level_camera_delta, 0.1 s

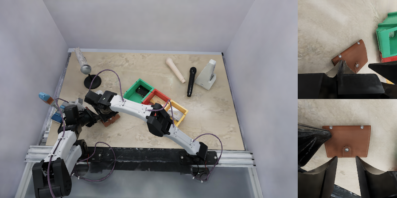R -218 896 373, -22 95 24, 77 1 64, 41. L -281 922 382, 34 65 68, 71 -65 27, 0. Camera 950, 1 88 48, 100 -1 0

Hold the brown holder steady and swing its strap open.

R501523500499500496499 L499510492495499501500
